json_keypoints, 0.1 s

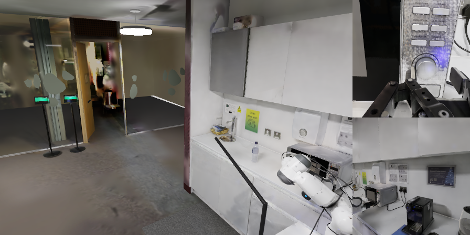R 272 -495 85, 0 -100 -3, -100 -1 4, 54. Camera -409 1308 1060, 84 -47 -27, -49 -87 0
{"arm": {"points": [271.7, -374.9, 87.8, 309.2, -494.7, 83.1, 235.3, -495.1, 86.3]}}

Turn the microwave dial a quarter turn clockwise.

{"arm": {"points": [276.4, -378.5, 87.6, 317.5, -497.3, 87.2, 242.9, -499.6, 87.4]}}
